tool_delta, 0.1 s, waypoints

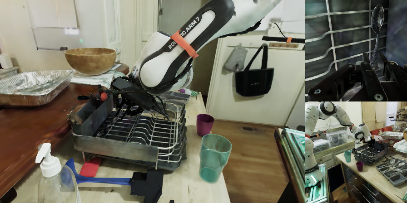R -117 338 568, -47 87 12, -85 -49 19, 18. Camera 465, 1 44 90, 100 -3 0

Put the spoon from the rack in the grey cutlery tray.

R496517544497500503500
